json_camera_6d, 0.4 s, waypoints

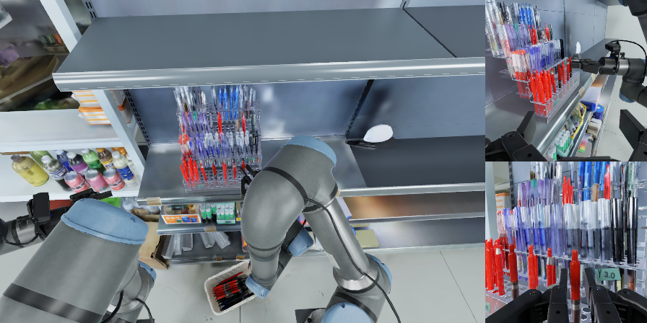R 10 28 883, -54 -72 45, 84 -43 33, 20. L -361 125 723, 87 -25 42, 47 69 -55, 88. Camera 1525, -1 -62 -78
{"right": {"position": [0.010, 0.028, 0.883], "rotation": [0.046, -0.552, -0.832, 0.842, -0.427, 0.330], "gripper": 0.020}, "left": {"position": [-0.361, 0.125, 0.723], "rotation": [0.151, -0.678, -0.720, 0.466, 0.691, -0.553], "gripper": 0.088}}

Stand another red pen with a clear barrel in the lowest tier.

{"right": {"position": [0.018, 0.035, 0.874], "rotation": [0.048, -0.552, -0.832, 0.843, -0.425, 0.330], "gripper": 0.020}, "left": {"position": [-0.361, 0.125, 0.723], "rotation": [0.150, -0.677, -0.720, 0.467, 0.691, -0.552], "gripper": 0.088}}
